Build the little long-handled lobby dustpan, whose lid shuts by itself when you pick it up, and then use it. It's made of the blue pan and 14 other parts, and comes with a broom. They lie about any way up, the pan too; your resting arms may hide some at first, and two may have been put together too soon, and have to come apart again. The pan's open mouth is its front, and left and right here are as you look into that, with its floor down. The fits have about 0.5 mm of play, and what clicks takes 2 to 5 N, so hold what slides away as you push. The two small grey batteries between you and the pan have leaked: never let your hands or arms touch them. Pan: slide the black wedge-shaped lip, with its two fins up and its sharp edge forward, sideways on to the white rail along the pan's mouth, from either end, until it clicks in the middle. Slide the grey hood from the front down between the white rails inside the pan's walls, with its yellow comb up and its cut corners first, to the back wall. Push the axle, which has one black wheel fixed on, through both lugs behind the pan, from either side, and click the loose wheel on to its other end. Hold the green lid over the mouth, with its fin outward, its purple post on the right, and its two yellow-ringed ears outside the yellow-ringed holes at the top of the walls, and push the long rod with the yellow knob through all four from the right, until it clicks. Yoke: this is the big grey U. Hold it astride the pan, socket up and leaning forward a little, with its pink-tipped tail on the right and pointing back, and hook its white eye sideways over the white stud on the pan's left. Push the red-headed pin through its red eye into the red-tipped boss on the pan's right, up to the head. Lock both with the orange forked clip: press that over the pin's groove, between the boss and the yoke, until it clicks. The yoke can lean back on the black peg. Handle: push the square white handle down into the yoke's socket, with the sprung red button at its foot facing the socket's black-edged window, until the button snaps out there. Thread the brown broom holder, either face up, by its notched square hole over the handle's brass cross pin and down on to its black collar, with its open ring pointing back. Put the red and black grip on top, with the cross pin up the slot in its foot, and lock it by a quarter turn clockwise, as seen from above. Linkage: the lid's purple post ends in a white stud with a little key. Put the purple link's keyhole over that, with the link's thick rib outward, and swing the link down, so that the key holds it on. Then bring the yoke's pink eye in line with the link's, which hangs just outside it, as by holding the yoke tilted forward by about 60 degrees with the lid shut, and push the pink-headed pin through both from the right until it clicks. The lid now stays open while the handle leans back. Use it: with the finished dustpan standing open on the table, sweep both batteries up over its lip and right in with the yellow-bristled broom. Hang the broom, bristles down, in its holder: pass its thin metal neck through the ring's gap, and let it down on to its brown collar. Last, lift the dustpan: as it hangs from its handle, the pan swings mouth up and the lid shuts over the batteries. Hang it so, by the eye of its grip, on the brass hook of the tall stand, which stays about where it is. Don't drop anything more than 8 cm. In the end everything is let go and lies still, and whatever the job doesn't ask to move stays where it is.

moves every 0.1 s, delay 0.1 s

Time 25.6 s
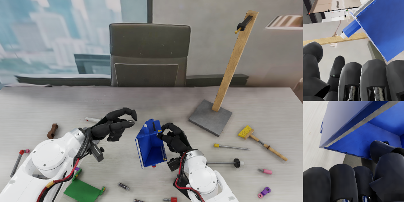C547 R511646349408485536475453415001e563617227 L489616338595469494522550584024e419612230

R487495511503493482500 L477504502510502516500
R487496511503492482500 L477505502510502517500
R487495511504492482500 L478504502511501517500
R487496511504493482500 L478506502511501517500
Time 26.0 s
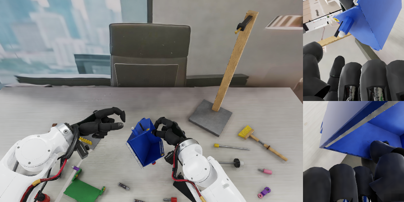C547 R505646352404509525473464411001e566616234 L480618338599494489512542590024e410608231

R487497511503493483500 L478508502510501517500
R486499510503492483500 L477511502510501517505
R487501511504493482500 L478512502510501516505
R487503511503493482500 L478515501510501516500
